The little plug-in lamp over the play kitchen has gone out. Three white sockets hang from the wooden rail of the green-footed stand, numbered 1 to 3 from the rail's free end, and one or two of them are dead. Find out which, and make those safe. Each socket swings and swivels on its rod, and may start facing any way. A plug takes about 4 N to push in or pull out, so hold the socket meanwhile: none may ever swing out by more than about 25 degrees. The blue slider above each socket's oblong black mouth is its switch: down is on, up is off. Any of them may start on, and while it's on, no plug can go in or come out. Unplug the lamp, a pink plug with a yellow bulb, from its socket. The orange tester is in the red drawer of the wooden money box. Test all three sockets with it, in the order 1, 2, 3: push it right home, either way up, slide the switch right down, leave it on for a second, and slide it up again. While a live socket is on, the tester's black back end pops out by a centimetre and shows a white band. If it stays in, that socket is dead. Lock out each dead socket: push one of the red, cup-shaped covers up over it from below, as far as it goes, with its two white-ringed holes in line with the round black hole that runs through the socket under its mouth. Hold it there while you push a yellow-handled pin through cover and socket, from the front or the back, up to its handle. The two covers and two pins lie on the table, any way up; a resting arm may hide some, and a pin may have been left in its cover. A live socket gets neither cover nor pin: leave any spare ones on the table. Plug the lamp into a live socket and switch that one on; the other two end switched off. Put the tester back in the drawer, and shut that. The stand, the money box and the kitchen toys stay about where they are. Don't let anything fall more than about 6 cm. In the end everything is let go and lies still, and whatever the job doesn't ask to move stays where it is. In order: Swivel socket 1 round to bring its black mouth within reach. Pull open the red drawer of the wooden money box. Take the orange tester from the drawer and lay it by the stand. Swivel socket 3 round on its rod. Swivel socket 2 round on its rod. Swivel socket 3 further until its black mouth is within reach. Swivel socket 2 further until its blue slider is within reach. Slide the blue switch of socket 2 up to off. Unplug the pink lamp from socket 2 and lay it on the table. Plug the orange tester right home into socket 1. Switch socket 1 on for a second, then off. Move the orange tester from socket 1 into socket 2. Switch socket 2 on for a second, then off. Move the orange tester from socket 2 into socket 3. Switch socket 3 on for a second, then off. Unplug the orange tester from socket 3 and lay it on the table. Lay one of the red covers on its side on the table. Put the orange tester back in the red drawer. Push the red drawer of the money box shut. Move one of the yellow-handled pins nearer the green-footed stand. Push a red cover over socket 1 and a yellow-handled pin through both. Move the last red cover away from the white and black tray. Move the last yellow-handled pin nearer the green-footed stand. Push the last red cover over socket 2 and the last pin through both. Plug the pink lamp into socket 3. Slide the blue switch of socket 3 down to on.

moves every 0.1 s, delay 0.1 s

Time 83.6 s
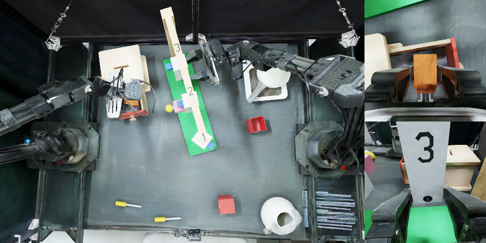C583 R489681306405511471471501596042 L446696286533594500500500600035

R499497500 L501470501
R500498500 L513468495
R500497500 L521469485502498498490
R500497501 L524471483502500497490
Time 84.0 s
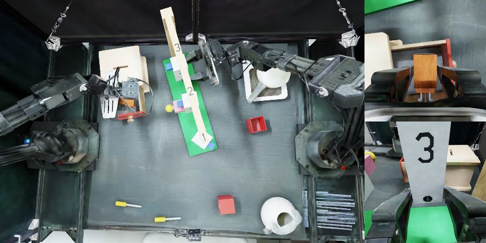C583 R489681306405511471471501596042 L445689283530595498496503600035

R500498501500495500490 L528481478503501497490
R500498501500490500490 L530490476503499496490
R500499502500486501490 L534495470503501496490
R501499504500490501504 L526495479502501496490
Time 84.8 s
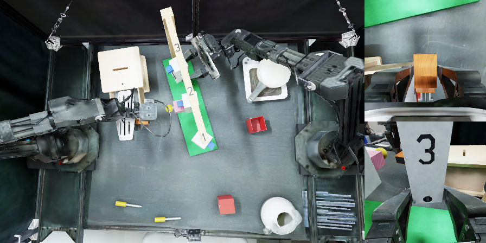C583 R489681304414512450450501586042 L458689267529596501494501600035

R502498507499491501500 L528496478501501496490
R501498508499490501490 L531497476501499496490
R502498507499488501490 L536498469501500496490
R502498506499492500504 L529495476501502496490
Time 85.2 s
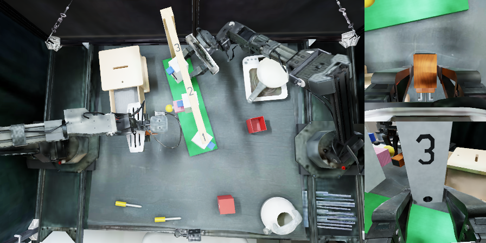C583 R489681304424511436436500577042 L466693257529596502491500600035

R502498508499492500500 L529496478501501496490
R501498507498490500490 L533497476501500495490
R501498507499487501490 L538498469501500495490
R501498506499492500490 L530494475501501495490
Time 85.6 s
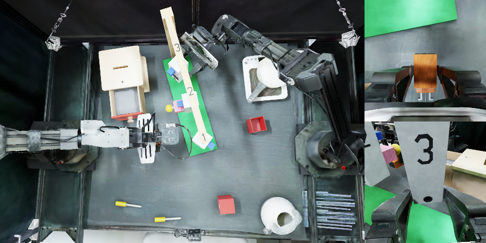C583 R489681305434511426425500567043 L474695249529596503490499600035

R502498505499497500522 L530495476500501496490
R501498505498500500522 L535497476500500496490
R502500504499500501516 L539498471500500495490
R501502504 L531494476500501495490
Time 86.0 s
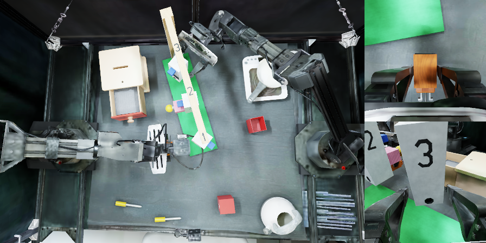C583 R489680305437510423423502564060 L481698243528596504489499599035

R500503504 L532495476500501495490
R499503504 L536496475500500495490
R499503504 L541498471500500495490
R499503504 L531494476499501495490
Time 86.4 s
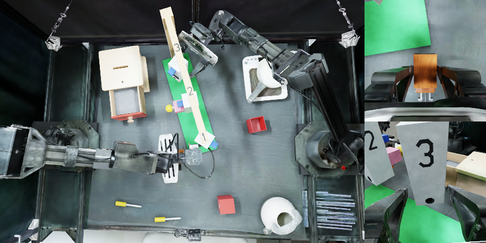C583 R490679305437510423423502563061 L491702235529596506487498599035

R502502506500507500500 L531495476499501496490
R505501508500512501500 L536497475499500496490
R508500511501516500500 L540499472500500496490
R508497508502511501500 L530495476499501495490
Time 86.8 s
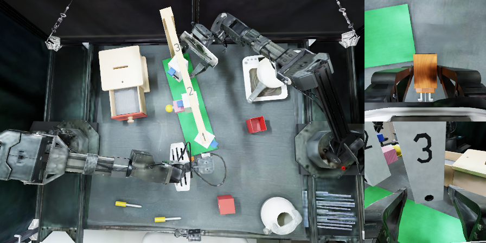C583 R490681307429510431431503572064 L500706229528596506486498599035

R508497505502511501500 L524502480499501495490
R506498501501512501500 L523508484499500495490
R506498500501513500500 L522510485499501495490
R505498501501509500500 L518500487499502495490
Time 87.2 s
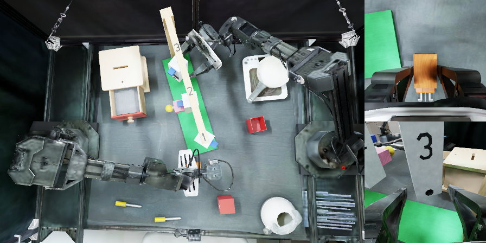C583 R491680308419510442442503581064 L504712225528596507486497599036

R505499500501512501500 L514496489499501495490
R505500498502517501500 L509499490499501496490
R505500497501521500500 L508502490499501497490
R504500495501521500500 L506503490499502497490
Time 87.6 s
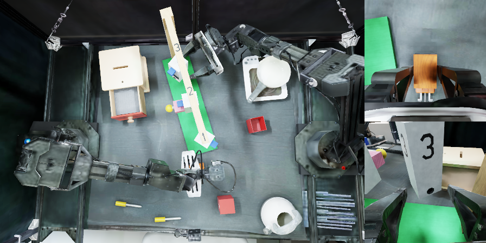C583 R492679309409510459459502591064 L506712225531595507486498599035

R502502492501521500500 L505503491499502498490
R502503490500521499500 L505502491
R502504489500521499500 L503502491
R502504490500521499500 L503502491
